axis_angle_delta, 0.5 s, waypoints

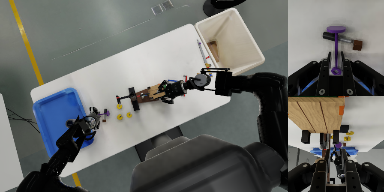R 302 -49 122, 6 79 -61, -100 7 0, 23. L 323 324 17, 24 -5 -97, -95 17 -24, 25. Camera 235 51 926, 11 -4 -99, -33 -94 0

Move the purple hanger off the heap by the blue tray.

right position: 0.0 0.0 0.0; rotation: 0.97 0.21 0.09 0.1; gripper: 2.4
left position: 0.0 0.1 0.1; rotation: 0.22 0.18 0.96 0.6; gripper: 0.0
